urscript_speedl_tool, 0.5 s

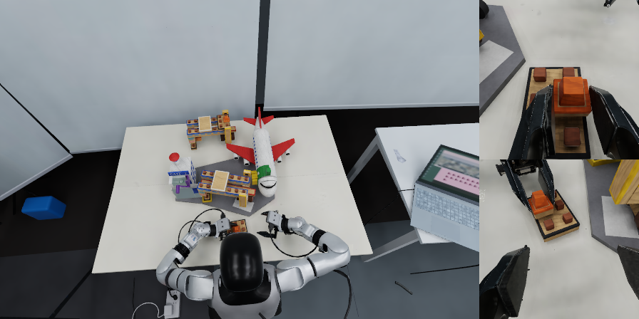R 69 1078 332, -84 50 21, 24 0 97, 78. L -42 1113 316, 87 46 16, 18 0 -98, 31. Camera 1153, -2 85 52, 100 2 0

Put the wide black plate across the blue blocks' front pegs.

speedl(in_tool([0.000, 0.000, 0.000, 0.00, 0.00, 0.00]), a=5) # right
rq_move(0) # right
speedl(in_tool([-0.028, 0.005, 0.003, 0.00, -0.06, -0.04]), a=5) # left
rq_move(194) # left
